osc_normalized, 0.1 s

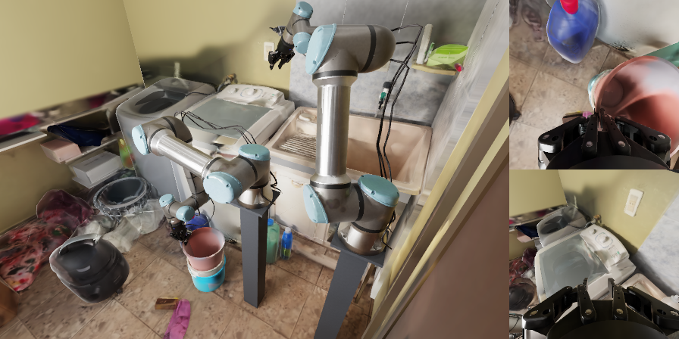R 534 397 1191, 32 52 -79, 84 -54 -2, 46. L -84 617 339, 2 -16 -99, 42 -90 16, 6. Camera -656 -177 1442, 71 42 -56, 51 -86 0

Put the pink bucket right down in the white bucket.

[0.000, 0.000, 0.000, 0.000, 0.000, 0.000, -0.06, 0.000, 0.000, -0.015, 0.000, 0.000, 0.000, 0.99]
